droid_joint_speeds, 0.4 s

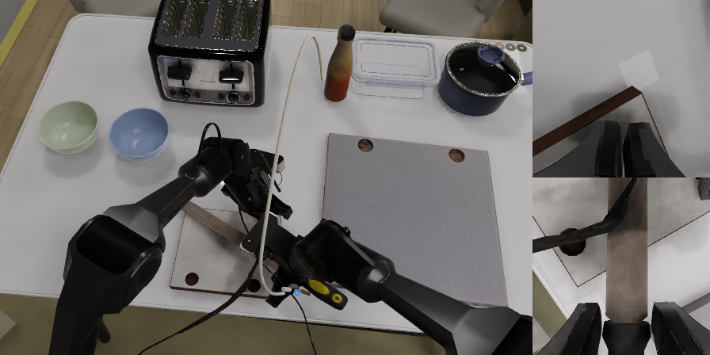R joints 43 101 -65 -2 45 -11, 258 -26 93, 17 17 -97, 85 -53 6, 30. L joints -31 130 -100 -22 61 11, 383 20 35, -8 -32 -94, -46 -83 32, 0. Camera 6 3 866, 49 3 -87, 6 -100 0

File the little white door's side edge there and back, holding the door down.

[0.00, 0.00, 0.00, -0.01, 0.01, 0.00, 1.00, 0.00, 0.05, 0.06, -0.04, -0.11, 0.07, 1.00]
